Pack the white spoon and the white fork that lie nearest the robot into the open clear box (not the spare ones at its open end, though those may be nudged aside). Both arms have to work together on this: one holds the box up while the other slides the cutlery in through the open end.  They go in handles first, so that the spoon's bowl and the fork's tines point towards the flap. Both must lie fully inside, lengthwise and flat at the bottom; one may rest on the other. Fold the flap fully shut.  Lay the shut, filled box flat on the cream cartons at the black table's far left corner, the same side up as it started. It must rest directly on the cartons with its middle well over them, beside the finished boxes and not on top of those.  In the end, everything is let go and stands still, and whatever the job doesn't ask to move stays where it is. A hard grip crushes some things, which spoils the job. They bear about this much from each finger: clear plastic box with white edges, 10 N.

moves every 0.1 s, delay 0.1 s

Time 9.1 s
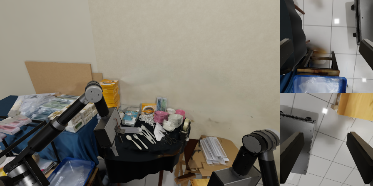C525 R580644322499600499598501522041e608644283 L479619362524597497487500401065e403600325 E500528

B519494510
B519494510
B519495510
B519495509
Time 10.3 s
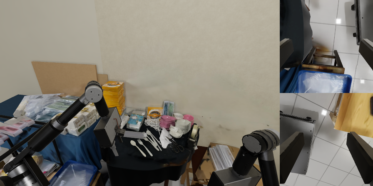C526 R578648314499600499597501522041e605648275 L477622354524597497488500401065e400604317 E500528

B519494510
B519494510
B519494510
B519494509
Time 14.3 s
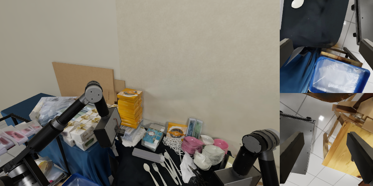C526 R579646322499600499597501524041e608646283 L478621360524597497489500401065e402602323 E500528

B519496509
B519496509
B520496510
B520496510
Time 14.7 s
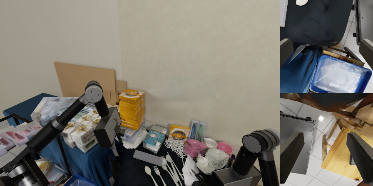C526 R577648318499600499598501522041e604648279 L476622358524597497487500401065e399603322 E500528

B520496510
B520496510
B519496509
B519496509
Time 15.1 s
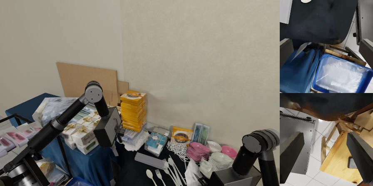C526 R580648319499600499597501523041e607648280 L478622358524597497488500401065e402604321 E500528

B519496510
B520496510
B520496510
B520496509
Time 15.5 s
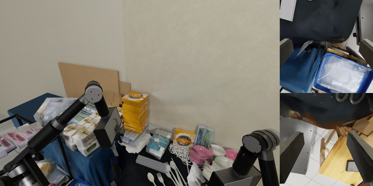C526 R579649320499600499597501523041e607649281 L477623358524597497489500401065e401605321 E500528

B520496509
B519496509
B519496510
B519496510
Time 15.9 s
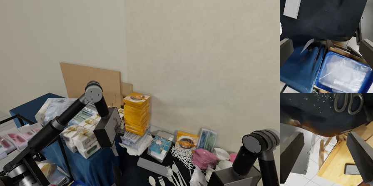C526 R578648318499600499597501523041e605648280 L476622357524597497488500401065e400604320 E500528

B519496510
B520496510
B520496510
B520496509
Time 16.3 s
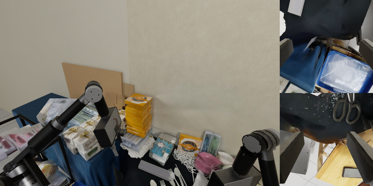C526 R576648317499600499598501520041e603648278 L476622359524597496486500401065e399604324 E500528

B520496509
B520496510
B519496510
B519496510
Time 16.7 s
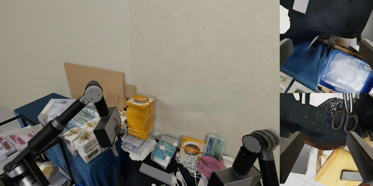C526 R576648320499600499598501522041e604648281 L475622360524597497487500401065e399604324 E500528

B519496509
B520496509
B520496509
B520496510
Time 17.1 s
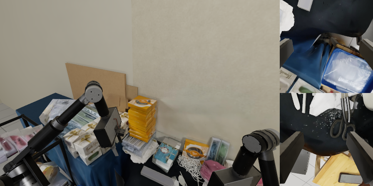C526 R580648319499600499597501523041e607648281 L478622358524597497488500401065e402604321 E500528

B520496510
B519496510
B515497507
B510498504
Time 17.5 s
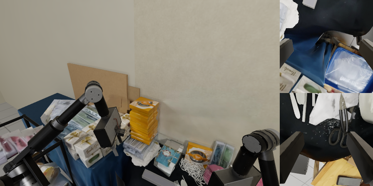C526 R581647318499600499598501522041e609647279 L480621358524597497487500401065e404602321 E500528

B505499502
hold
hold
hold
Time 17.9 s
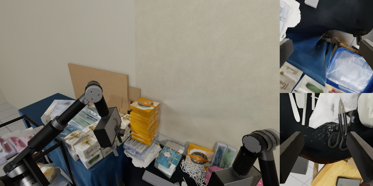C526 R578649316499600499598501521041e605649277 L478623357524597496486500401065e401605322 E497534

E440644
E440644
E475602
E498531
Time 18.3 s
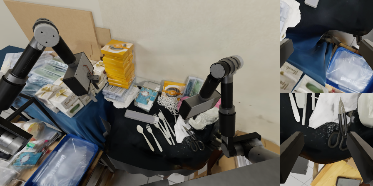C549 R560638329499600499591501542041e594638296 L452612347524597502508500400065e385594296 E488552

hold
hold
hold
L507509502500502500500
L513519503500504500500
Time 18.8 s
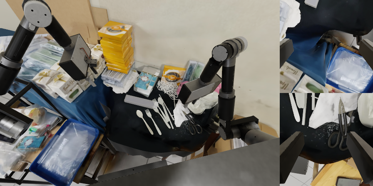C555 R558638334499600499591501542041e593638301 L451613352524597502508500400065e384595300 E488557

L520532504499507501500
L526541505499509501500
L528543504499509501500
L528543504500509501500
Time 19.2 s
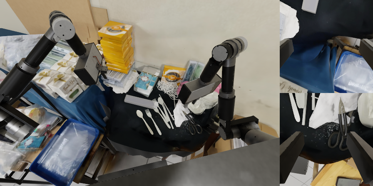C555 R558638334499600499591501542041e593638301 L461628355523597499496500400065e390598299 E488557

L528542505500509501500
L528543505499509501500
L528542505499509501500
L528542504500509501500
